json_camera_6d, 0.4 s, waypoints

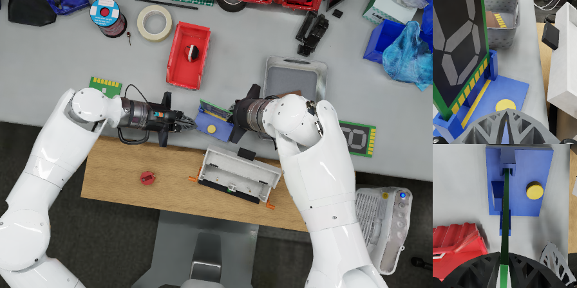R 33 -83 840, -46 -15 88, -41 91 -6, 4. L -64 -53 915, 82 9 57, -7 100 -6, 0. Camera 1004, 0 -6 -100
{"right": {"position": [0.033, -0.083, 0.840], "rotation": [0.791, 0.384, 0.477, -0.406, 0.912, -0.060], "gripper": 0.004}, "left": {"position": [-0.064, -0.053, 0.915], "rotation": [0.574, -0.010, -0.819, -0.066, 0.996, -0.058], "gripper": 0.000}}

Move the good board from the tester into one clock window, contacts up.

{"right": {"position": [0.032, -0.085, 0.823], "rotation": [0.790, 0.377, 0.483, -0.405, 0.913, -0.050], "gripper": 0.000}, "left": {"position": [-0.064, -0.054, 0.915], "rotation": [0.575, -0.013, -0.818, -0.064, 0.996, -0.061], "gripper": 0.000}}
